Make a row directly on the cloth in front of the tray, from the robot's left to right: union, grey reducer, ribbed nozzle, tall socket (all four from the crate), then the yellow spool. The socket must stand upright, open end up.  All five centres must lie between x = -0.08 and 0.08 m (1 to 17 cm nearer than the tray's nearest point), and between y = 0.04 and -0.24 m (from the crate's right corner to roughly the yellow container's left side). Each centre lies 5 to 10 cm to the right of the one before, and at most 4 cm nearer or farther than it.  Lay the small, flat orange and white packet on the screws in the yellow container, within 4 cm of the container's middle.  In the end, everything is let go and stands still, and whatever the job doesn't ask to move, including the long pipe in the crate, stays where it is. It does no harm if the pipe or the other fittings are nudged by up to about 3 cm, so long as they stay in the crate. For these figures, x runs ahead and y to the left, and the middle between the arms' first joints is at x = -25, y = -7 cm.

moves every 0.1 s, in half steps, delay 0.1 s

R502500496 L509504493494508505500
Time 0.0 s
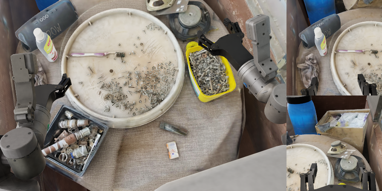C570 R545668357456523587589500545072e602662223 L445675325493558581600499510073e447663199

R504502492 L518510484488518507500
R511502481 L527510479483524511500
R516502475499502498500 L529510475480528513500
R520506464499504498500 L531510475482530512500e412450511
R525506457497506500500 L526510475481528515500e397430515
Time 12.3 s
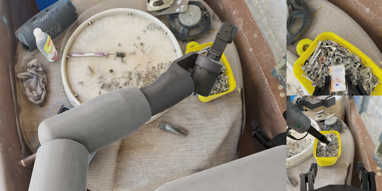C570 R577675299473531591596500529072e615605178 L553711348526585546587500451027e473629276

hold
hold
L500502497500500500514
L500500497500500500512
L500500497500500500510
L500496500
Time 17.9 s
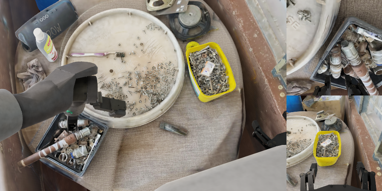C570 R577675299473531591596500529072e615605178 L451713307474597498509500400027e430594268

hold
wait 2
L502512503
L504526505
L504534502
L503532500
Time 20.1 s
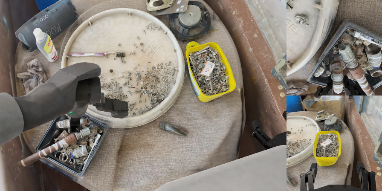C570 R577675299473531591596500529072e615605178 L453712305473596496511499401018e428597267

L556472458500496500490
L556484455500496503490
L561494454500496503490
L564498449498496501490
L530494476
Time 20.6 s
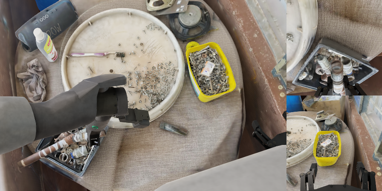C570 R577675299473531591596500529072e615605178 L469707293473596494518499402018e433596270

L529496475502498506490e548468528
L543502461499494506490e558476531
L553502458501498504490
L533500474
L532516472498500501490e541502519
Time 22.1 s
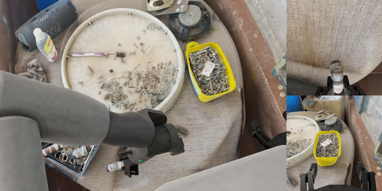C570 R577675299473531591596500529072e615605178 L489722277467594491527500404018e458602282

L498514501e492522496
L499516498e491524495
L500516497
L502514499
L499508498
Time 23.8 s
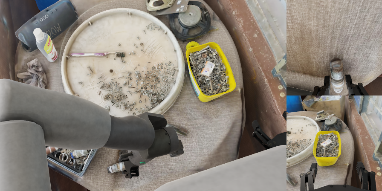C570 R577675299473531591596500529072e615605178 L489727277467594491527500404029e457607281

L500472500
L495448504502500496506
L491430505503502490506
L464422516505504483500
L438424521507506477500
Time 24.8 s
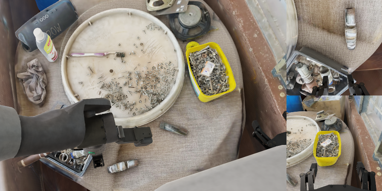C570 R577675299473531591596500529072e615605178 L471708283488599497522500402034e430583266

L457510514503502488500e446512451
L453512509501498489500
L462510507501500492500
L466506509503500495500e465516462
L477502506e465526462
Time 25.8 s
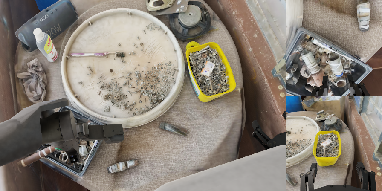C570 R577675299473531591596500529072e615605178 L458712286498600500518500402034e416589252

L496514501500498497500
L497508502e486526483
L496504501e488522482
hold
hold
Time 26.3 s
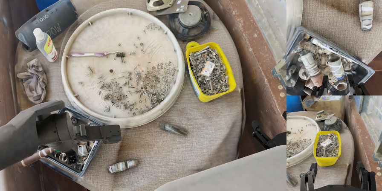C570 R577675299473531591596500529072e615605178 L457714286500600500519500402034e413595249

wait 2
L498508501
L500518500
L503526500
L503530500e497540492
L503528500e493542488
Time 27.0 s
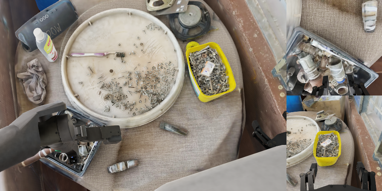C570 R577675299473531591596500529072e615605178 L457718287499600500519500402034e413597249

L503526495
L502518499
L500514500
L503508500
L503504500e495514491
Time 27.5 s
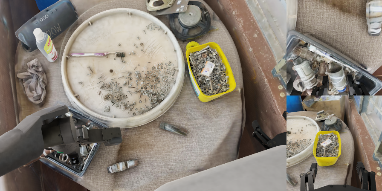C570 R577675299473531591596500529072e615605178 L457723286500600500520500402034e413603248

L503502500500502500465e495512491
L502502499499500498465
L500500500500500500472
L500500500500500500472
L500500500500500500473
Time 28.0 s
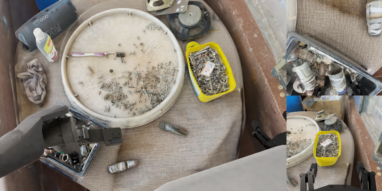C570 R577675299473531591596500529072e615605178 L457723287500600500519500402028e412604247

L500486500
L502472499
L508444501
L517426502
L541436503502498499490
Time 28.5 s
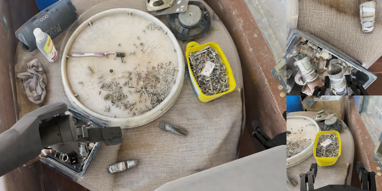C570 R577675299473531591596500529072e615605178 L458714286500600499519499402028e412601247

L560456501
L572468497502498499490
L547480498
L552492497
L563498496
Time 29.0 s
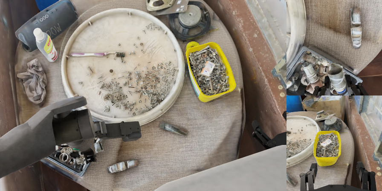C570 R577675299473531591596500529072e615605178 L471707286499600500522500403028e414602250

L581498492499500498490
L556498494
L557500495500498497490e531510536
L564502497e545492554
L571500500501500502490
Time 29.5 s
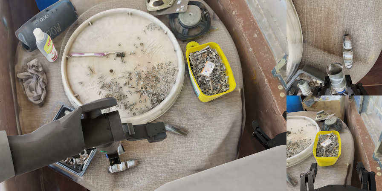C570 R577675299473531591596500529072e615605178 L486707284501600499524499403028e420608258

L548500503
L547512501
L557524498500496500490e550522537
L569530494
L544522498
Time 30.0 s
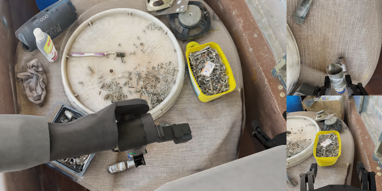C570 R577675299473531591596500529072e615605178 L501710284500600500526500403028e432610268

L528532496
L518542501500498500490e536498523
L518544496e541492526
L508534504
L507528502501498502490
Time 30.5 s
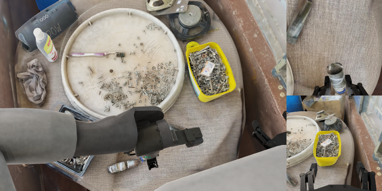C570 R577675299473531591596500529072e615605178 L507720283500600500527500404028e441612274

L507518499e525484516
L505516496e528472519
L496512508
L495514504
L501514502
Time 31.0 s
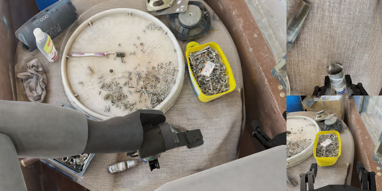C570 R577675299473531591596500529072e615605178 L508724283500600501527500404028e446611276

L502516499e517494509
L502512499e517490509
L497506502
L500506503
L501504502
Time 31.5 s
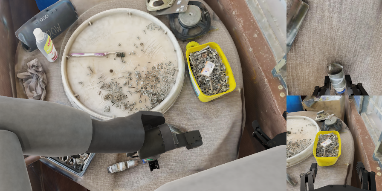C570 R577675299473531591596500529072e615605178 L508726283500600500527500404028e448610277

hold
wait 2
L502500499500500500514
L502500499500500500507
L502498499500500500506
hold
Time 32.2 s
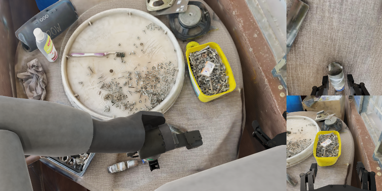C570 R577675299473531591596500529072e615605178 L508727283500600500527500404035e448610277

L500484500
L500472500
L494450505501494502500
L489434506502490503500
L466424522505480503500e472434494
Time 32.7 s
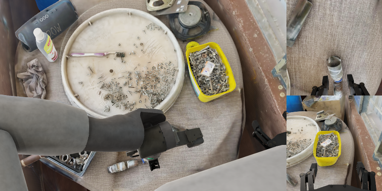C570 R577675299473531591596500529072e615605178 L508720283499600500531500405035e446607277

L444424532509472505500e464420487
L428450544512474508500
L432478536508478507500
L431490532507478505500
L431494532507478505500
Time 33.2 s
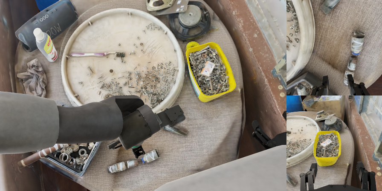C570 R577675299473531591596500529072e615605178 L492708291493600506551509415035e437594273

L431498532507478505500e471480480
L430500535507478505500e474484480
L455498523502486503500
L455498520502486503500
L441498526505482503500
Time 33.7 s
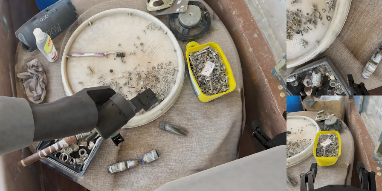C570 R577675299473531591596500529072e615605178 L479707298490599509563513424035e430592268

L428498534508476507500
L456500522504486505500
L456500522504486502500
L443500528505482503500e475510479
L428500534508476507500
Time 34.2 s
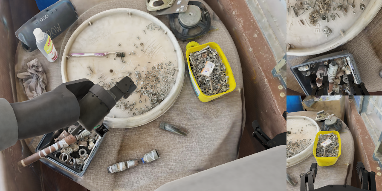C570 R577675299473531591596500529072e615605178 L467707303485598511573518434035e427591265

L458502518502486503500
L464508516502488503500
L458514518502486503500
L455516518502484503500
L463512514502488503500
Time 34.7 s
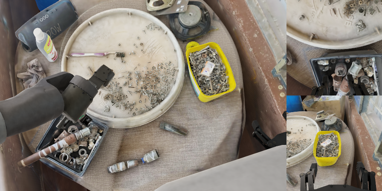C570 R577675299473531591596500529072e615605178 L455709309480597512581523446035e423594262

L470510511502490503500e490518490
L481506508501494502500e490518490
L490510503500496500500
L492512503
L492516503501496502500
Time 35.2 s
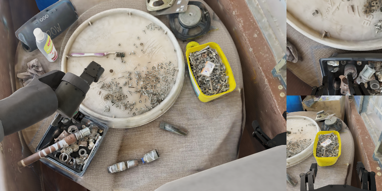C570 R577675299473531591596500529072e615605178 L450712312478597512584525451035e422597261

L494514502
L494514499
L493514501500498500500
L496510501
L497504500
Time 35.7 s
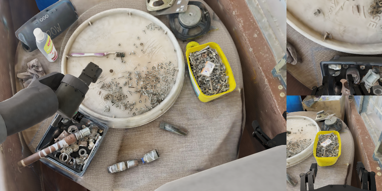C570 R577675299473531591596500529072e615605178 L449714312478597512584525453035e423599262

hold
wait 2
L503510500
L506518501
L504524499
L502524499
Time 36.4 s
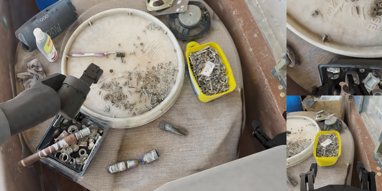C570 R577675299473531591596500529072e615605178 L449717312478597512585526453035e423601262

L500520500
L500518500e500522497
L500514500e496520495
L500510497
L505508493
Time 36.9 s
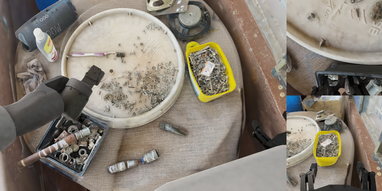C570 R577675299473531591596500529072e615605178 L449721313477597513584526453035e424604263

L510506490
L514506489
L517506486
L516502488
L514498489
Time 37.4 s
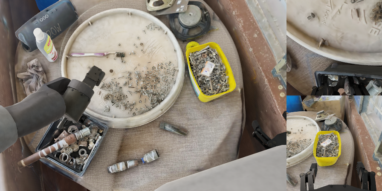C570 R577675299473531591596500529072e615605178 L450721313476596513584527454035e424605263

L503498495
L493498501
L487498506
L485498507
L490498503
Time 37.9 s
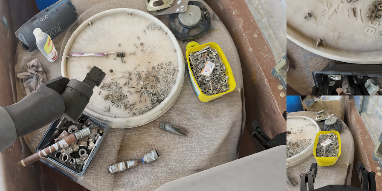C570 R577675299473531591596500529072e615605178 L450721312478597512585525453035e424604262

L493500501
L496500501
hold
hold
hold
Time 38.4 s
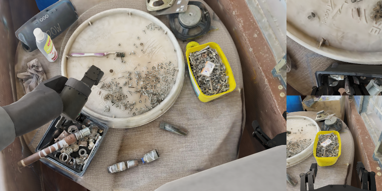C570 R577675299473531591596500529072e615605178 L449721313478597512585525453035e424605262

L499504498
L500508500
L500510500
L498508501
L498506501
L498504501
L498502501501500502465
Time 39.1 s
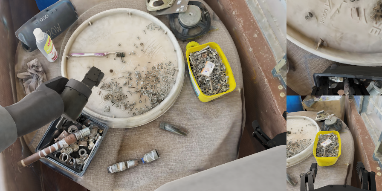C570 R577675299473531591596500529072e615605178 L449722313478597512585525453035e424605263

L498502501501500502465
L502502499500500500474
L502502499500500500474
L502502499500500500474
L502486499
L502472499
L510446500500502500490
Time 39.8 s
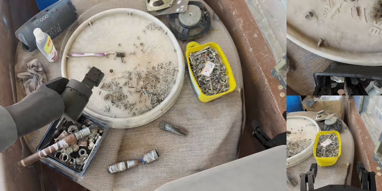C570 R577675299473531591596500529072e615605178 L449721312477597512584526453026e424604263

L522428498500504497490
L544440491500508497490
L559460484500508497490
L569472478499508498490
L545480490
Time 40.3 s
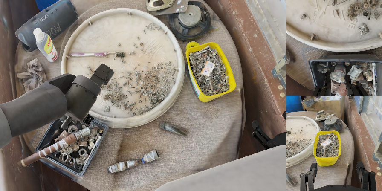C570 R577675299473531591596500529072e615605178 L458710309479597512583524450026e423599262

L547490488502506499490
L558494482500506497490
L573496476498508497490
L549498484
L552498485500506500490
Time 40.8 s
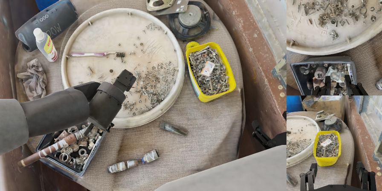C570 R577675299473531591596500529072e615605178 L473708304481598512581522446026e429599267

L561498480500506497490
L574498474499508496490
L548498483499506498490
L550496483499506498490
L561496480500506500490e531520519
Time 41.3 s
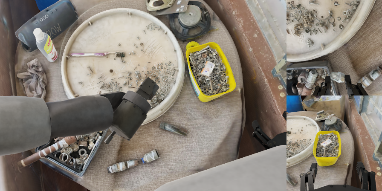C570 R577675299473531591596500529072e615605178 L486708299483598511579521443026e436600272

L575498476500508497490e539522523
L554500481499506496490
L550498483499506498490
L561498480499506498490
L573500476499508498490
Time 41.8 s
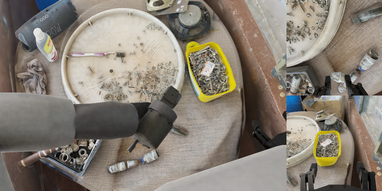C570 R577675299473531591596500529072e615605178 L502708293485598511576519438026e444604276

L547500486
L547510486500504497490
L554520485500504497490
L567526478499508498490
L543518486
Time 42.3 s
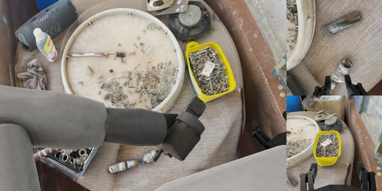C570 R577675299473531591596500529072e615605178 L514711289487599511574517435026e453608280

L524530491499504498490
L516542498e508550491
L515544493497504500490e508556488
L515536490
L512526496
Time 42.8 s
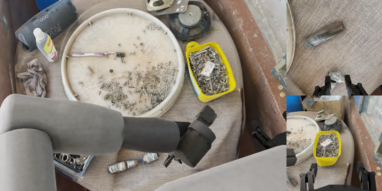C570 R577675299473531591596500529072e615605178 L521720287488599511572516432026e459618279

L506514498
L500512500e495524491
L500514503e493528488
L499516498
L498514501500502500490
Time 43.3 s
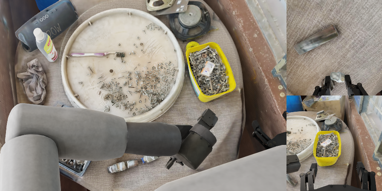C570 R577675299473531591596500529072e615605178 L522724286489599510572515432026e460623277

L497514502
L497510502
L498506501
L498506501e495516491
L498504501e494514492
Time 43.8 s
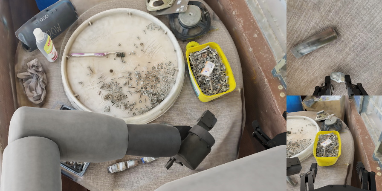C570 R577675299473531591596500529072e615605178 L522727286489599511571516431026e460625277

hold
hold
hold
L498498501500500500514
L498498501500500500507
L498498501500500500506
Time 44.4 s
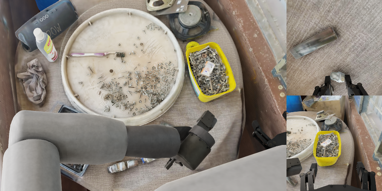C570 R577675299473531591596500529072e615605178 L522727286489599511571515431030e460627276

L500496500
L500482500
L501468502
L495442504502496499500
L487424503502492499500
